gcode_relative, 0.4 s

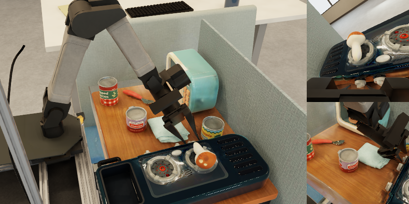R 385 -131 30, 24 -86 -45, -88 1 -48, 36. Camera 52 -715 692, 26 74 -62, 95 -33 1

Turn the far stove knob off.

G91 G1 X0.2 Y-1.1 Z0.5 A0.0 B0.1 C0.0 S35.6
